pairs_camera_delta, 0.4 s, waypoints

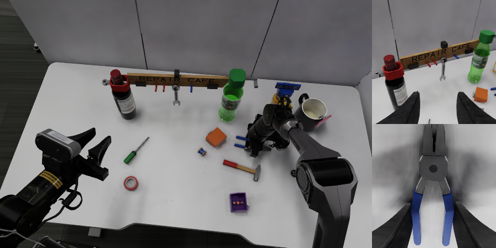R 215 65 1005, -16 41 90, -25 87 -43, 37. L -193 31 653, 44 -58 68, 88 41 -22, 36. Camera 938, 0 -46 -89

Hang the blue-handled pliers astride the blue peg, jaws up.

R: position x=-2 y=-5 z=-18 rotation rx=-0.3 ry=-0.5 rz=+0.3 grip=-11 | L: rotation rx=-0.1 ry=+0.1 rz=+0.0
